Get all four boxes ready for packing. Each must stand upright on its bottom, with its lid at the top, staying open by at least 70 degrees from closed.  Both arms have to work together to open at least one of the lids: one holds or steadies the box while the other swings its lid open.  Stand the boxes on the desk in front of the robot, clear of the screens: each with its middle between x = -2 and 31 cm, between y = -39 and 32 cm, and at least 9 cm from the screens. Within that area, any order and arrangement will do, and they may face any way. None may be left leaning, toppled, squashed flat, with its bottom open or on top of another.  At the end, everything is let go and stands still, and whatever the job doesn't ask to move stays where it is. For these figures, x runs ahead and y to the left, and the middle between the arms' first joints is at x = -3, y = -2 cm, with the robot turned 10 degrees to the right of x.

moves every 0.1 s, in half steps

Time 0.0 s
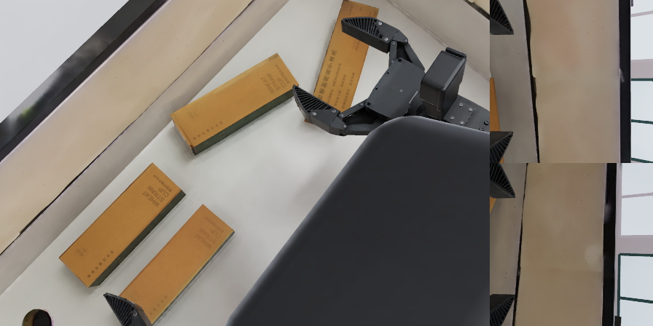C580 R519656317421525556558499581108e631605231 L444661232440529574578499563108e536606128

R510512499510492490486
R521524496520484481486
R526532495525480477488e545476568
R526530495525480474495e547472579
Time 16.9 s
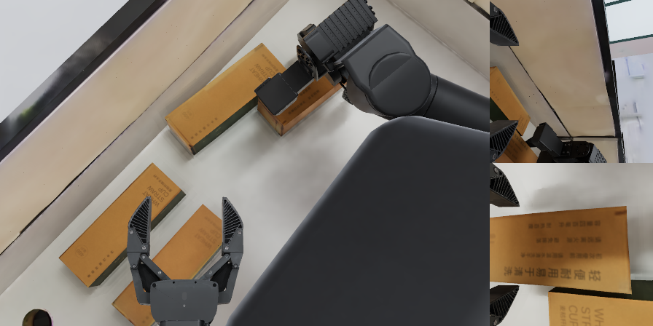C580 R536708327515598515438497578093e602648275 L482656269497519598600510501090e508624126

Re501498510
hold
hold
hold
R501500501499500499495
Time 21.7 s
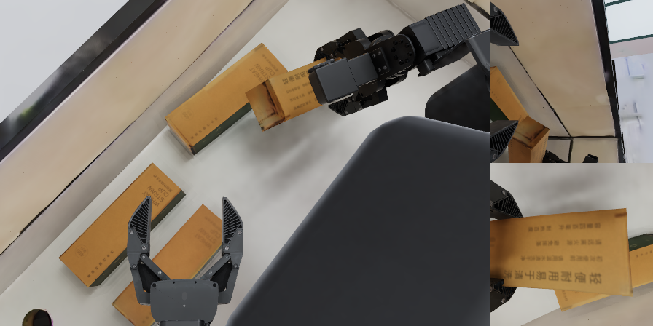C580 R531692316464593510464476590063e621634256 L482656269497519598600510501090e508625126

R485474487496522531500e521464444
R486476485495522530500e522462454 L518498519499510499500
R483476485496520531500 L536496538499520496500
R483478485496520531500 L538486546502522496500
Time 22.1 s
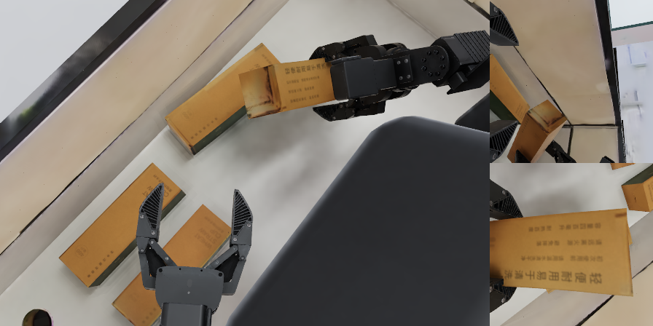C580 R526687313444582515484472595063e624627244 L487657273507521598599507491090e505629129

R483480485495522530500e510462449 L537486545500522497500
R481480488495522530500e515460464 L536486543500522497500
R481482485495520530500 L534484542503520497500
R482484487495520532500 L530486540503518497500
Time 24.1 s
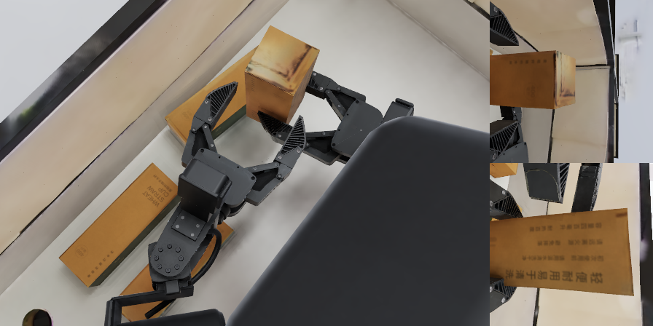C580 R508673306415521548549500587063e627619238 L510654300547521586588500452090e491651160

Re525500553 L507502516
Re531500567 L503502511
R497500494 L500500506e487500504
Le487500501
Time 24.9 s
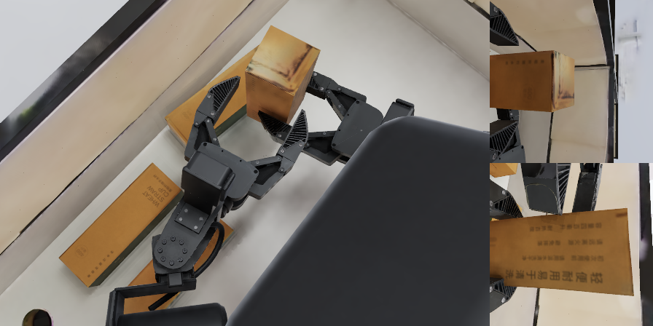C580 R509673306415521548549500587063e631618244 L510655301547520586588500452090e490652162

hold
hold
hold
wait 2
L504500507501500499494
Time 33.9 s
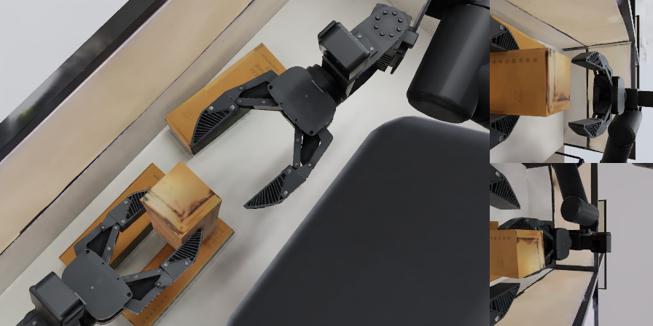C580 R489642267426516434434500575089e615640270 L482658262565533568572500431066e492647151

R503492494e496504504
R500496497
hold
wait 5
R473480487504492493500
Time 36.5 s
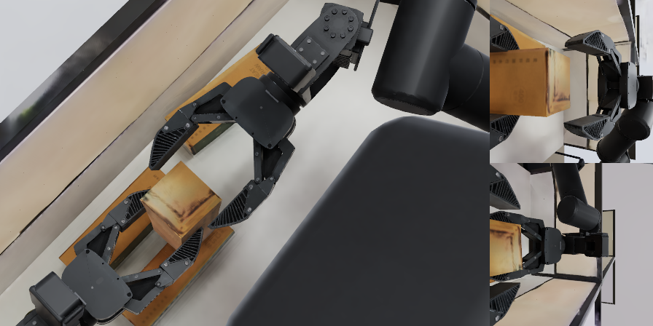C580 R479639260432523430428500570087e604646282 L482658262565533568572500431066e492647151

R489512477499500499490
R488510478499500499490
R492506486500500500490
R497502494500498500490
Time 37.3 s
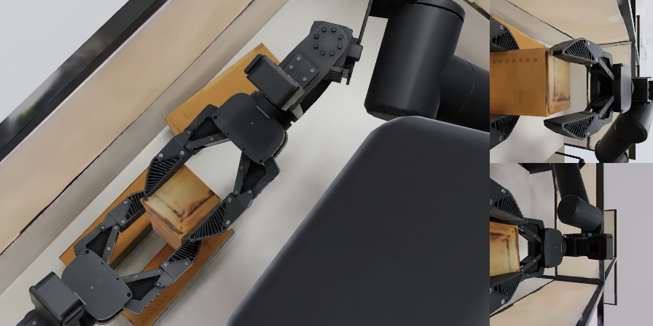C580 R477641257432523430428501570066e603646281 L482658262565533568573500431066e492647151

R500496500500500500490
R500492500500500500495
R501488501500500500495
R501486501500500500495
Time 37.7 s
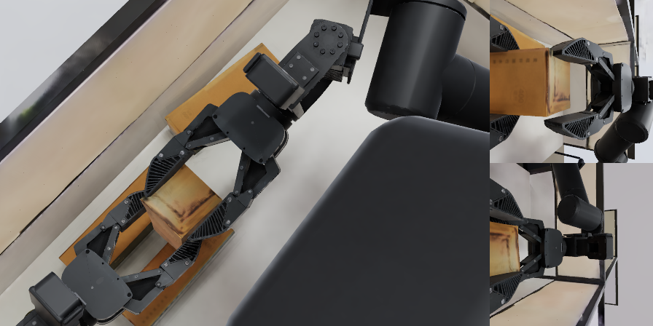C580 R477640257433524430428502570065e602647281 L482657262565532568572500431066e493647151

R503484503498500504505
R503482503497500506500 L497504500
R504478504491500511500 L497506500
R503474506487500515500 L496508498
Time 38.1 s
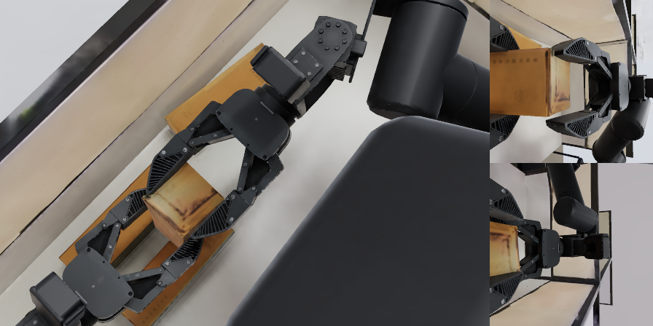C580 R478639258432518429428502569066e603646279 L483656263566531568572501430066e492647151

R505472509483500519500 L494510497
R508466512481502524500 L493512496
R511464517478502526500 L492514497
R512476519475502523500 L494510497
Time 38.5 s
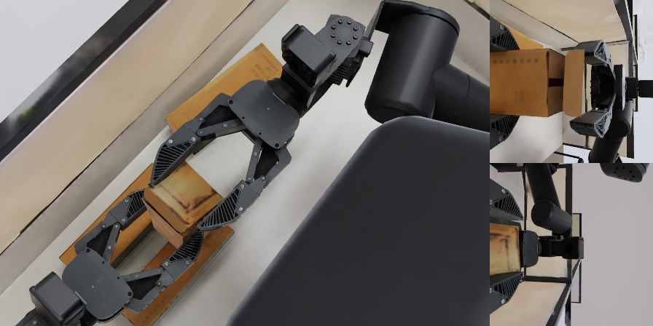C580 R480632260431496428427500569065e604647272 L482657263566532568572500431066e493647151

R515484519474502522500e508498479 L496506498
R516486520474502522500e506496489 L497504500
R518492522474500525500 L499504499
R519492523472500526500
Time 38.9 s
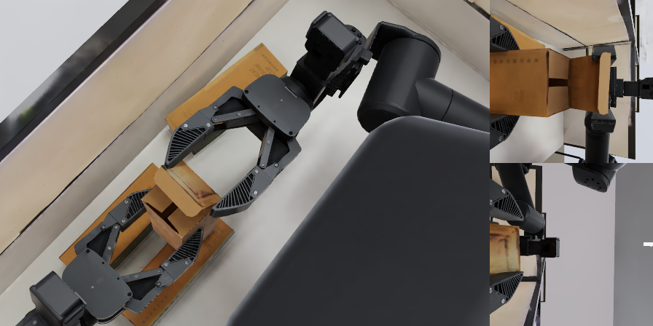C580 R484629264434470431428500569065e604647267 L482658262565533568572499431066e492647151

R510498513483502514500e501500504
R508500512486502511500e505498517
R515500513484500515500
R514500512484500515500
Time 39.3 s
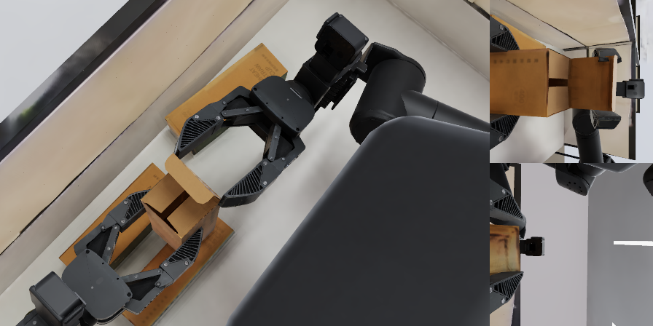C580 R487628267438455436428500570065e603648267 L482658262565533568573499431066e493647151

R507502507491500508500e500500514
R506504506491500508500e501500524
R508504509490498510500
R510504510487498510500
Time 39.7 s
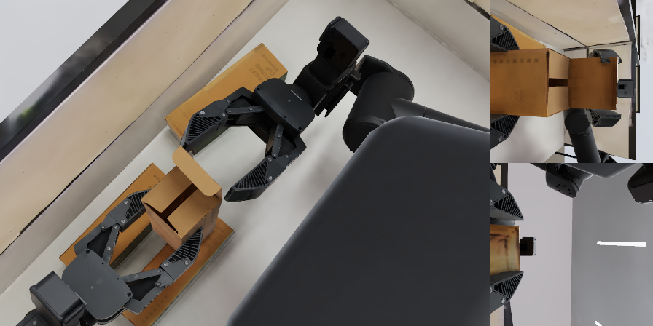C580 R488628269441446439428500569065e601648268 L482658262565533568573499431066e493647151

R510506510487500512500
R506504506491500508500
Re504498521
Re509496524
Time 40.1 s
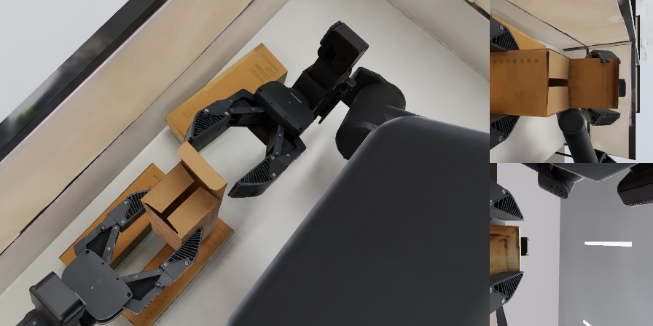C580 R489629270444440442428500569065e599649268 L482658262565533568573499431066e493647151

hold
hold
hold
hold
R500502500500500500529
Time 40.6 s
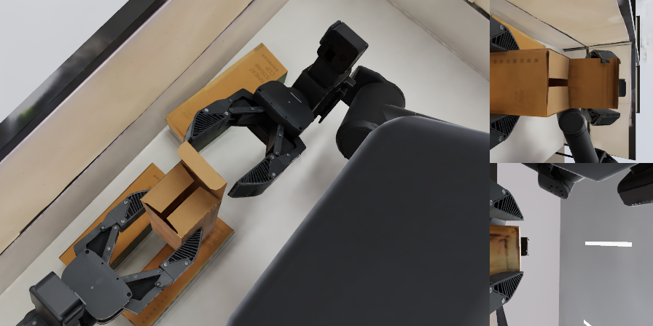C580 R489629270444440442428500569068e600649269 L482658262565533569573500431066e493647151

R500502500500500500529
R500500500500500500522
R500500500500500500508
hold
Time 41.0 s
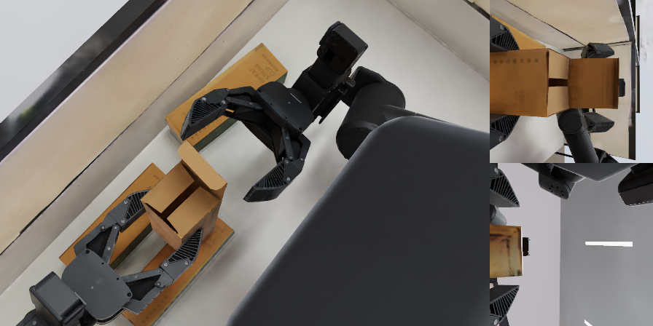C580 R489629270444440442428501569093e600649270 L482658262565533568573500431066e493647151

hold
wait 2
R508500509
R518500516
R530492529
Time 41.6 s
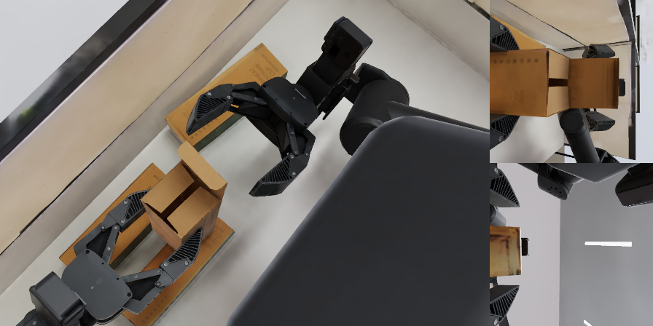C580 R492629272444440442428501569093e602648271 L482658262565533568573500431066e492647151

R537484539 Le488494487
R539514527512510492500e549472517 Le488492487
R537546509522520482500e562464499
R540560504525522477500
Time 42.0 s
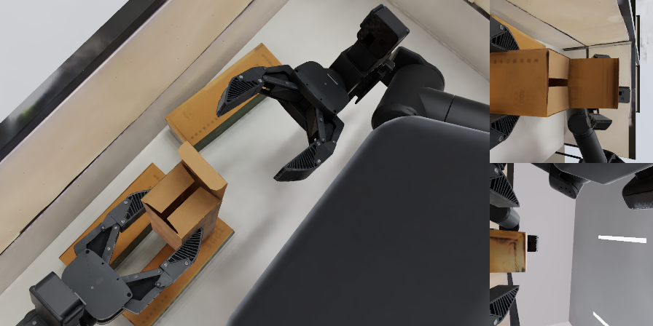C580 R499633277435451442434498576093e611643272 L482658262565533568572500431066e491646150

R541556505525520477500
R539554507525520477500
R538554508525520477500
R538552511523520475500
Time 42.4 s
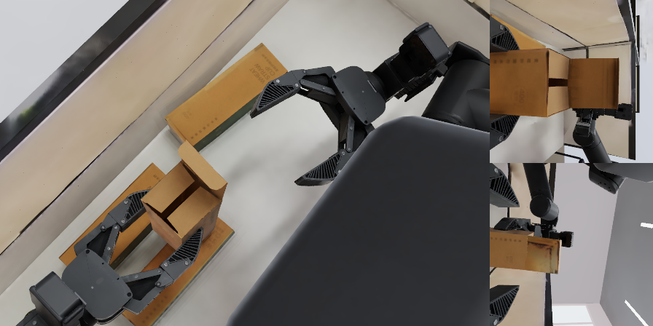C580 R506645278420474446446494584093e622634268 L482658262565533568573500431066e491646150

R538550511523520475500
R538548511523518475500
R538546514523518475500
R532538514520516478500 L513494526503496497490
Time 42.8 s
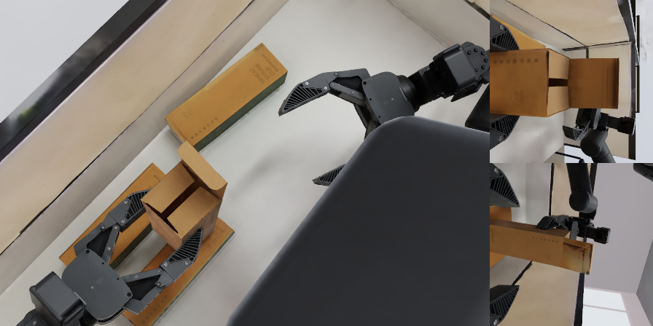C580 R513655280411498454455487588093e630625263 L482658263565532569573499432066e491647150

R527532511516514482500 L530488552506494494490
R525530509515512483500 L541484563507494493490
R517516506509508489500 L524488537504496496490e495506513
R515516507509508489500 L524492537503500497490e484506515
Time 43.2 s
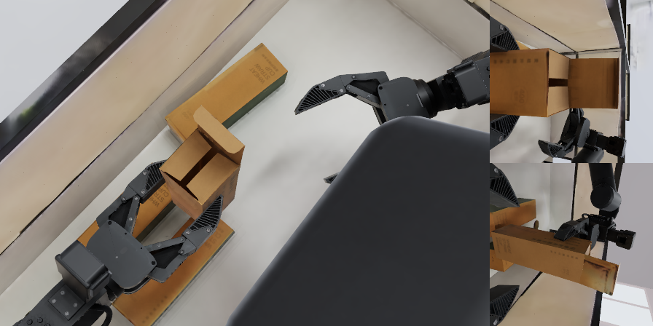C580 R517660282408511461460483590093e634619257 L488656273563528573576499435066e493649154

R518526510513510485500 L528498550501502499490
R524530511516512482500 L537494562503502494490
R525528512516512482500 L538494563
R527528513515512481500 L541496561503502497490e482512539
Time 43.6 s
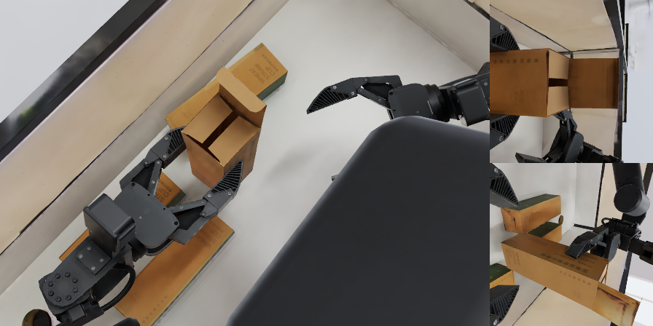C580 R521667284408527470464477590093e635614251 L495656285564525573575498434066e491652162

R524528513516512482500 L540494556504504496490e478510535
R525528515516512482500 L541500552
R526528516517512481500e513460485 L545500556503502497490
R524524513516510482500e517458495 L545498551504504496490
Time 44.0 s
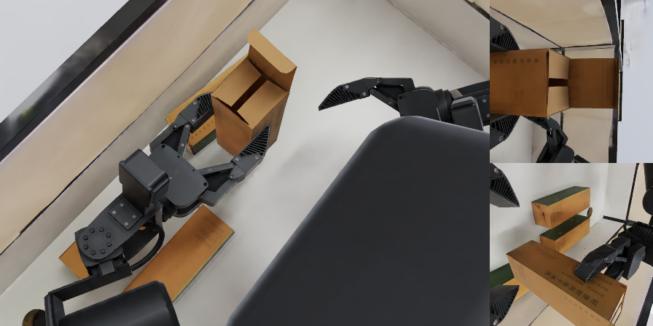C580 R526673287411542483468470590093e637608246 L504656296566522572574497433066e489654170

R527528508515508481500 L545500548e481504532
R528532512517512481500 L548500551504502499490e477504530
R524524513515512483500e509464489 L546502539
R524524513515512483500e513460499 L548502539504502499490
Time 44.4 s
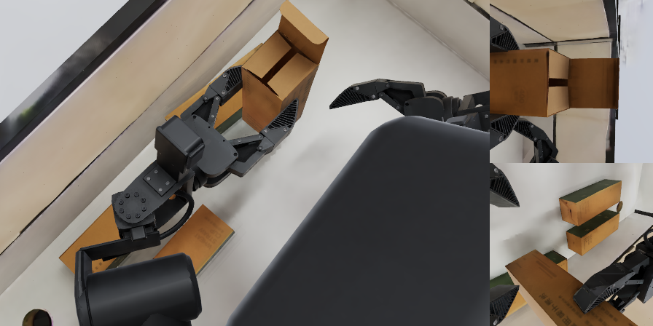C580 R531679291416555496471463588093e638602243 L513656305567520572573498432066e487655176

R528532506518508478500 L553502544506502497490e492502532
R522526506513508482500 L547504535e481500526
R522522512513510485500e506472494 L544508532503502500490
R528530518517512481500e508468500 L554510537504500499490
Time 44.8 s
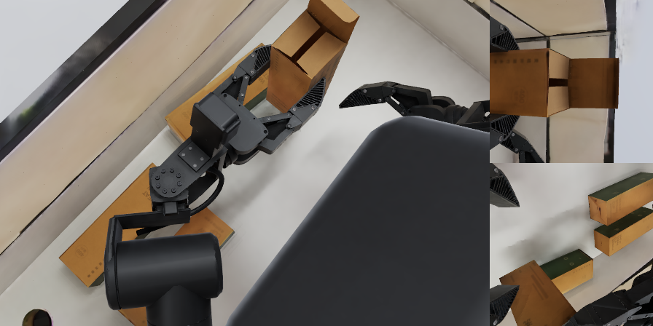C580 R536685294425566509471456585093e638596240 L522658313567517572573498432066e487655181

R523526503515508483500 L547506530
R520524506515510483500 L542516529501496499490e487500518
R529534516519514479500e500486494 L543526539503490500490e487500521
R518522510515510486500e509484516 L538526522
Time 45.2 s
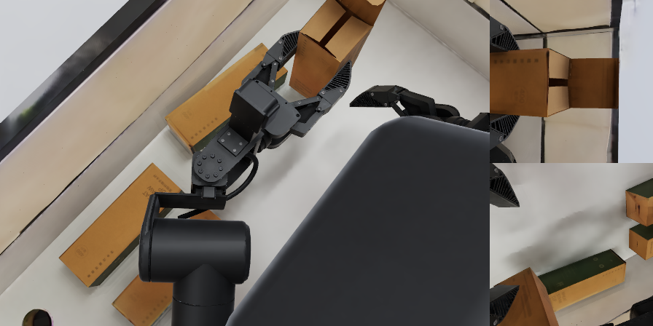C580 R542691297436573523472449581093e638594238 L531662319564516575576498435066e487655186

R518526502513508485500 L526528528500494503490
R527532513519512479500 L512532541498486504490
R517522509512510486500e500506503 L513524526497492503490e485498519
R501506501503504497500e515498530 L504520521499492501490e471498516
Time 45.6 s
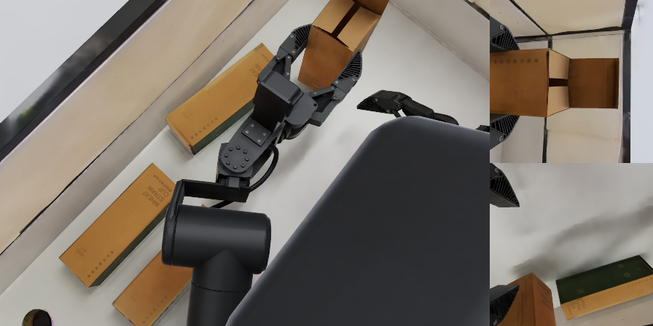C580 R546697299446577534470444578093e638594238 L534668325558517579581499441066e489655189

R496498496 L492524524497490506490
L497524520497492503490
L498514518499494501490
Re509496521 L497514517499494501490e476496515
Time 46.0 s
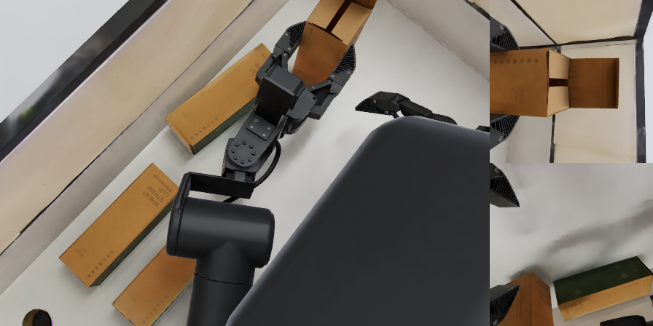C580 R546696299446577534470444578093e639594240 L533672329553520582584499446066e487655191

Re511496526 L500504511e466496513
L499508501
L500510500
L500516500
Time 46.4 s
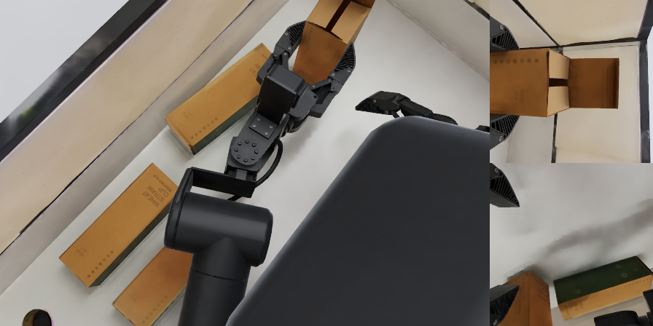C580 R546696298445577534470445578093e640593243 L533674330552520583584499447066e483655193

L499510501e474496508
L500508503e470494509
Re507498516 L499508501
Re505500514 L500504500
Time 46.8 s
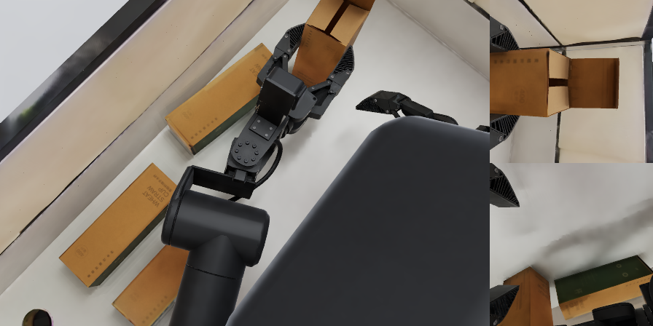C580 R546696299446577534470444578093e641593244 L533676330552521583585499447066e480654193

hold
hold
hold
L499498501500500500525
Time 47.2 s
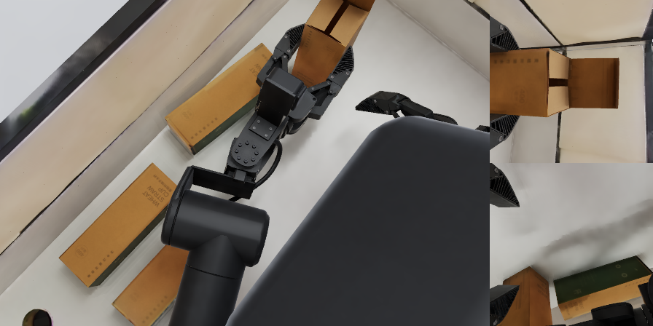C580 R546696298445577534470445578093e641593244 L533676330552521583585499447067e480654193

L499498501500500500525
L499500501501500501521
L500500500500500500509
hold
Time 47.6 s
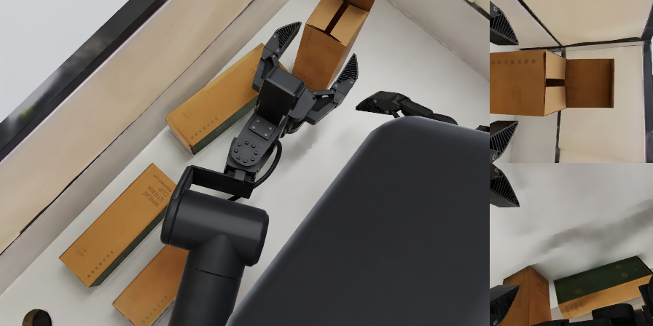C580 R546696298445577534470445578093e641593245 L532676330552520583585500447091e480654193

hold
hold
hold
L493498490
L488496481
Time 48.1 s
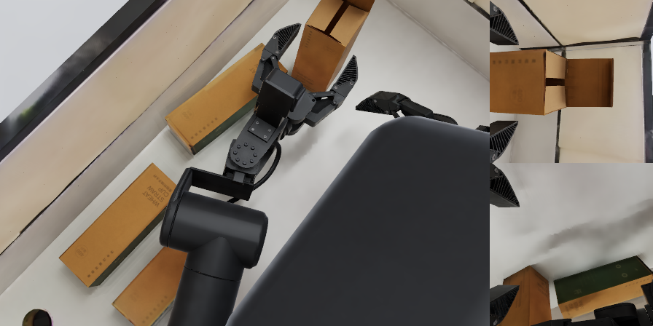C580 R546696298445577534470445578093e641593245 L532676329553520583584500446091e480654193

L482494475
L485494476
L486494480e472494482
L489496483e472494488
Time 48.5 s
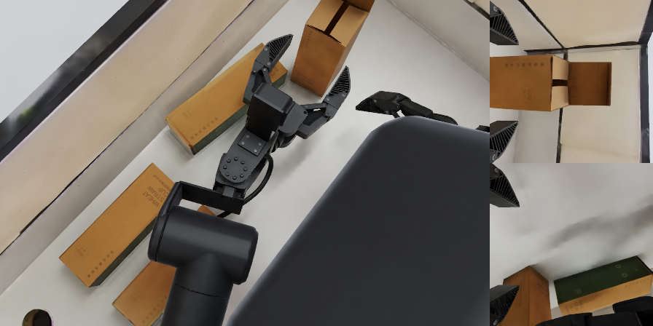C580 R546696298445577534470445578093e641593245 L529675324552521583585499447091e476653188

L490496487
L493496487
L493496487
L492498488
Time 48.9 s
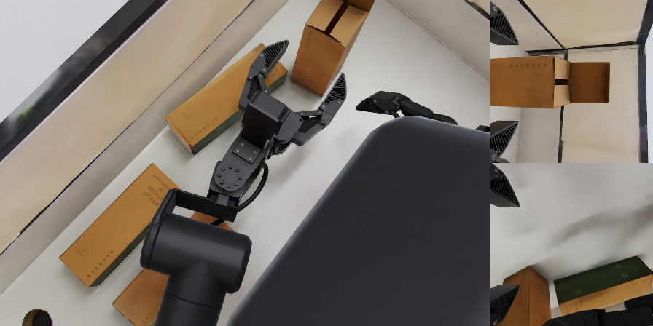C580 R546696298445577534470445578093e641593245 L527674322553521583584499446091e473653186

L492498491
L496498496
Le490496501
Le489496503
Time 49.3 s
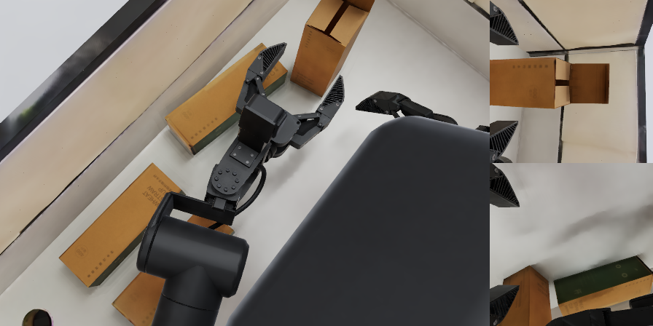C580 R546696298445577534470445578093e641593245 L527674321552521583585499447091e472653185

hold
hold
L496494498e500500497
L487482495503500497500e506502489
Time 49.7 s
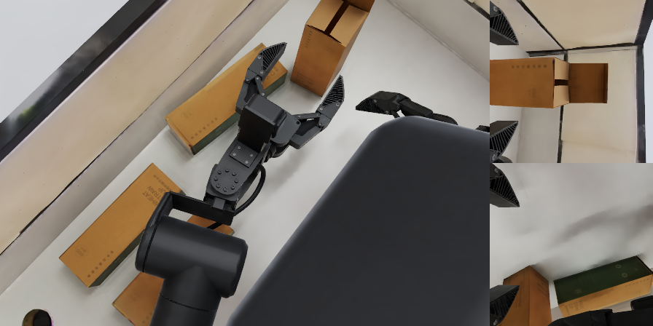C580 R546696298445577534470445578093e641593245 L527673321553520583584499446091e472652185

L475464491504500493500e512504478
L461450482506500489500e519504468
L444440473506500489500e525504457
L429440460506500489500e531502448
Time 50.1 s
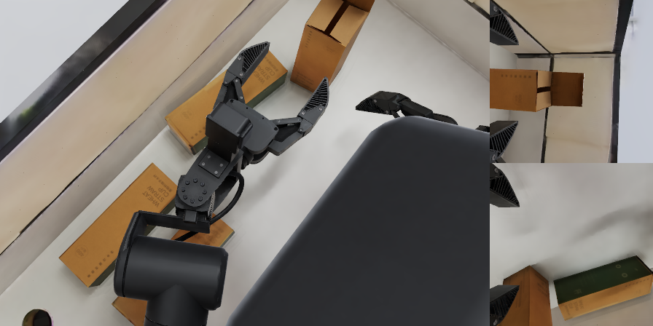C580 R546696298445577534470445578093e641593245 L518662315556512582583495444091e476653177

L417438447507498490500e536498442
L410446431506498494500e537494435
L410454414504500499500e539490430
L414464400501500504500e539484427
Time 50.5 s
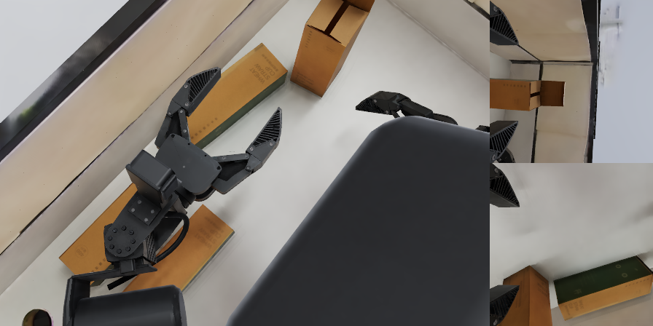C580 R546696298445577534470445578093e641593245 L502651300558507581581495442091e484652164

L424474390497502508500e539480427
L435480385494504511500e536476430
L448486387493504513500e534472434
L462494393490504512500e531470440
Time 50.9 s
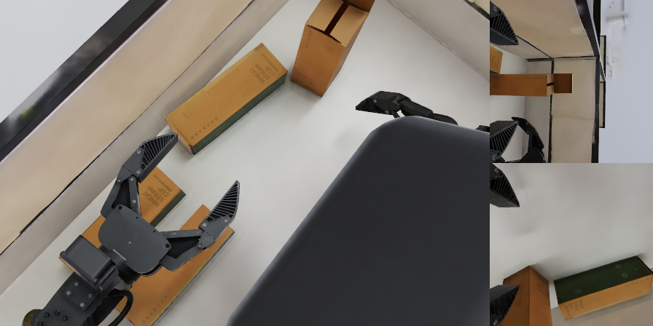C580 R546696298445577534470445578093e641593245 L491647276561515578579499438091e491647151

L474498403487504512500e527470447
L484498419488506511500e521474458
L489498439491504508500e514480471
L492500466494502506500e508488482
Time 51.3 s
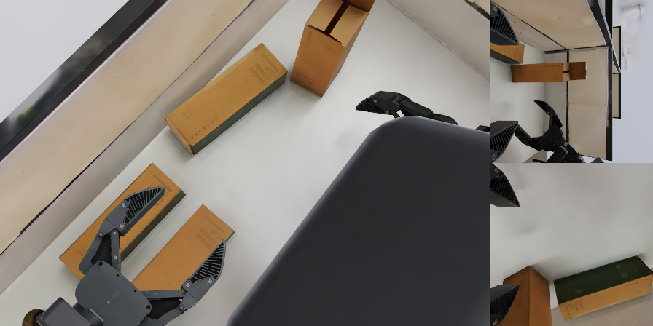C580 R546696298445577534470445578093e641593245 L488646261563525574576500435091e495642143

L498500486e502496493
hold
hold
hold
hold
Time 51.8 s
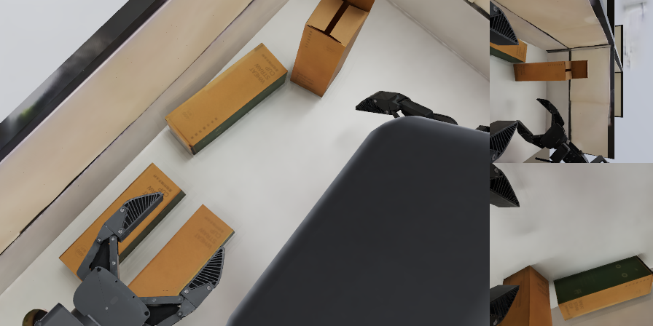C580 R546696298445577534470445578093e641594245 L488646260563526574576500435091e495642142

R469502499496496496515
R439506497490490490515
R419498502492488494512
R419496508494490494505
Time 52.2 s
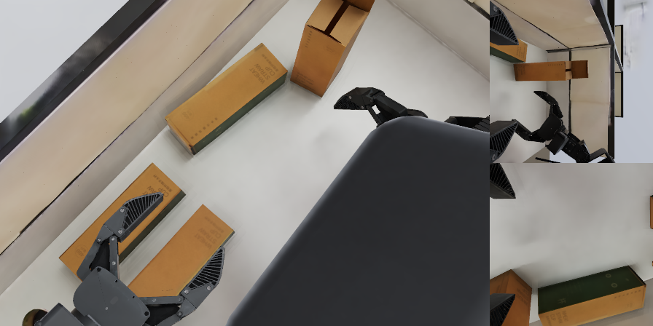C580 R536698297450583525461453579107e638606248 L488646260563526574576500435091e495642142

R418496509495490491500
R416494510496492493500
R418494515497492494500
R419498516499492493500
